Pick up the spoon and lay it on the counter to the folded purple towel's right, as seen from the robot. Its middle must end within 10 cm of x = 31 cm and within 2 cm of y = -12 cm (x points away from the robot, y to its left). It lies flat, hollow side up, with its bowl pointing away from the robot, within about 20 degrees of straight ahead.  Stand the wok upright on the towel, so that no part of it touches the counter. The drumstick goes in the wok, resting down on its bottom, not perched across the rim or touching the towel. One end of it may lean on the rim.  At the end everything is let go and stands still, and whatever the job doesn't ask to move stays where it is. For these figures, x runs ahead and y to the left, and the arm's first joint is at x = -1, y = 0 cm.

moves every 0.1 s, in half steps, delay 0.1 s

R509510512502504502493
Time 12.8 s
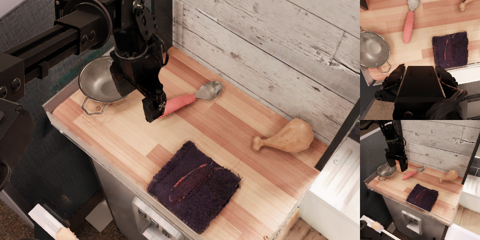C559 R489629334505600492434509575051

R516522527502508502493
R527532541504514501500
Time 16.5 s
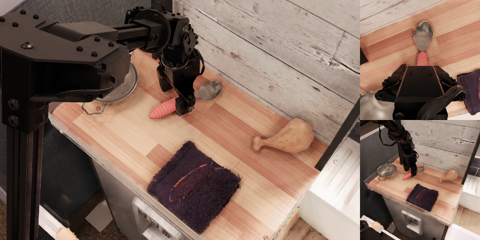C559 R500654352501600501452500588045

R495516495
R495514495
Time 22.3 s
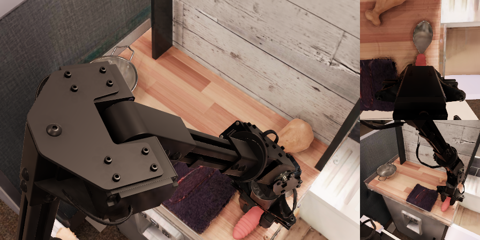C559 R530657305504600503426501567026

R498502498
R496502499
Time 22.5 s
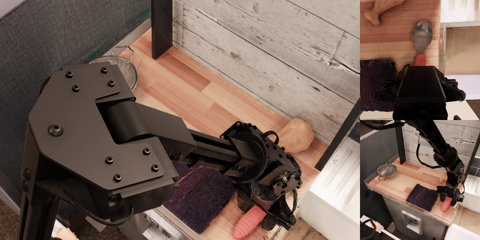C559 R530657305504600503426501568030

R496502499
R498484498
R496466499
R476448513498496500521
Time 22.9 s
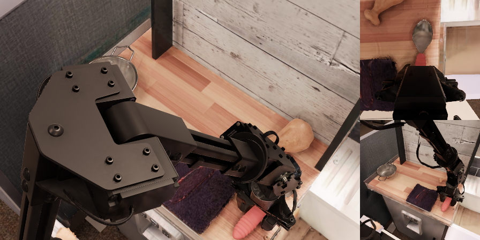C559 R529656304502600502426500568030

R461438527500490498521
R446452542500486498511
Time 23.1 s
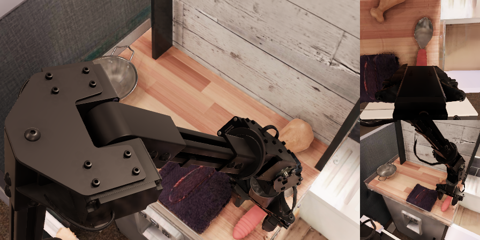C559 R527652305502600502426500567045

R435474549500484500500
R429484550498482500500
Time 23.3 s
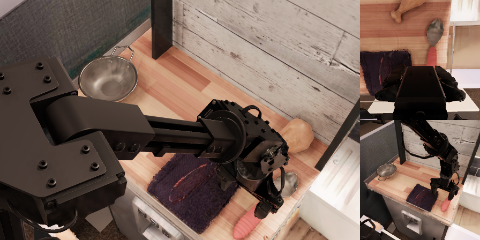C559 R523648309502600502424500565050

R428488546498484500500
R429490548498482502500
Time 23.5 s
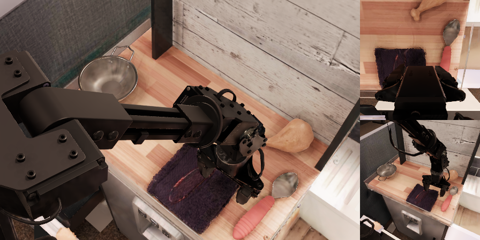C559 R516647313502600502422500563050

R428492546498482502500
R453492529498488500500
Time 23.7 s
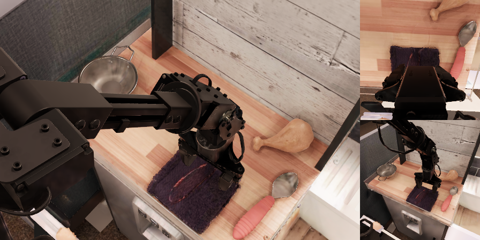C559 R511646318501600502419500559050

R451492529498488500500
R440492535498488500500
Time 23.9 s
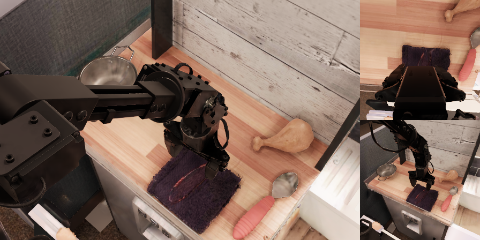C559 R507646321501600502418499557050

R427492542498482500500
R449494527498486500500
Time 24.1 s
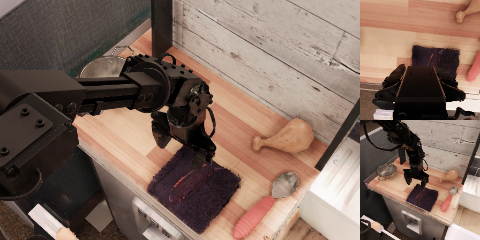C559 R501645324500600502417499555050

R451494527498488500500
R442492533498488500500
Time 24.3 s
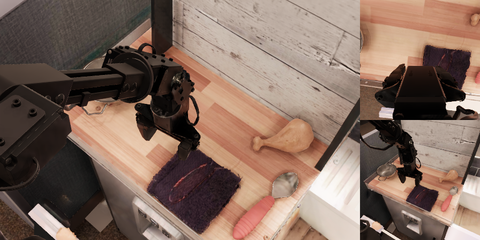C559 R497645327500600501415499552050

R429492542498482500500
R453494529500488500500
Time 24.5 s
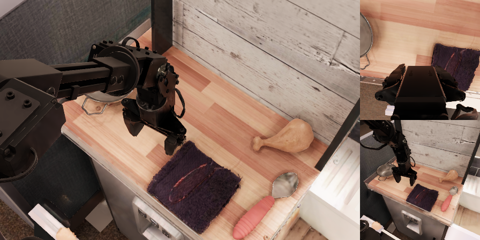C559 R491645329499600500413499550050

R453494531500488498500
R443492537500488498500
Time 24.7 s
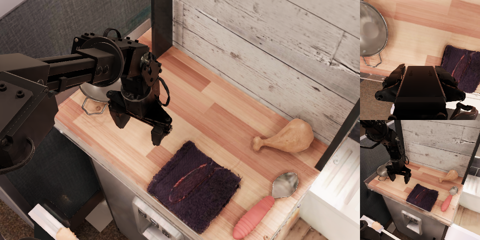C559 R487644332500600501412499548050

R437492540500482500500
R439494538498484500500
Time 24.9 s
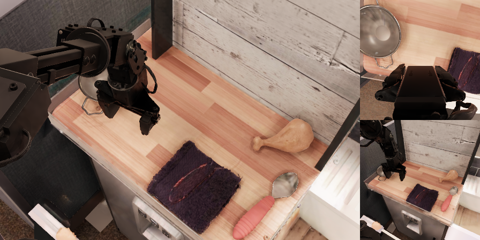C559 R483643336500600502411499545050

R442498535498488500500
R449500529498488500500
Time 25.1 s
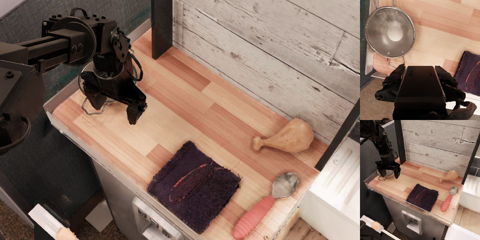C559 R478642340500600502409499542050

R456502522498490500500
R465504518498492498500
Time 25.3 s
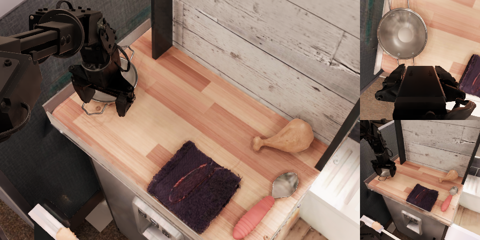C559 R474642343500600502408499539050

R468504515498492498500
R472504512498492500500
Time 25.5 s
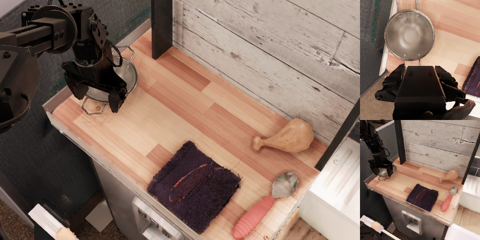C559 R471643345500600502407499538050

R479502509
R485506505
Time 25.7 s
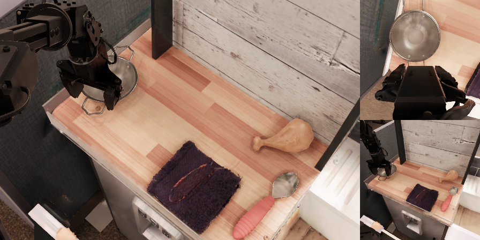C559 R470643346500600501407500536050

R486512503
R487514505
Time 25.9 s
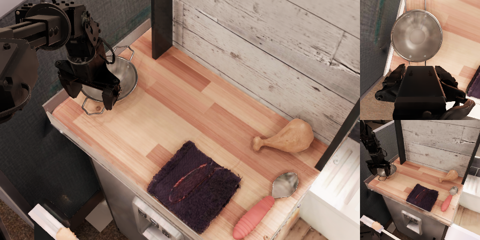C559 R469644346500600501407500536050

R489514504
R491510504
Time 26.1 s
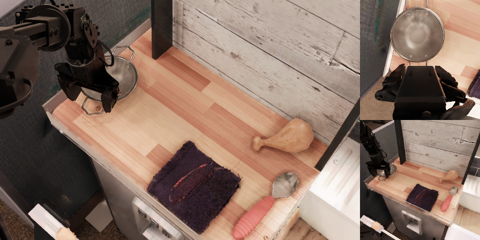C559 R469645346500600499407500536050

R491502504
R492500502
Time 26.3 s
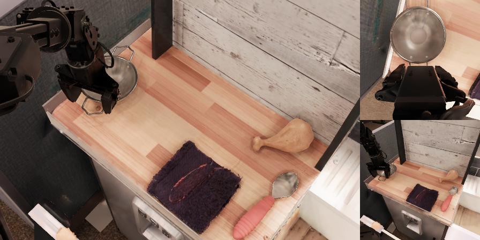C559 R469646346500600499407500536050

R492498502
R493498504
R492500502
R493498504
R492500502
R493498504
R492498502
R493498504
R492500502
R493498504
R492500502
R490510502
R488524501
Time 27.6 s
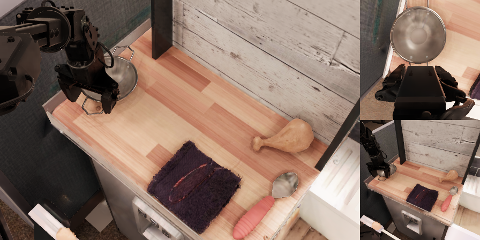C559 R468646346500600500407500536050

R487528499
R489526498
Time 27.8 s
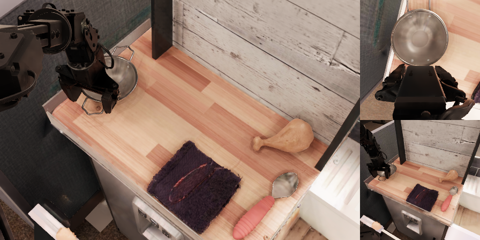C559 R468648347500600501407500536050

R491520498
R491516496
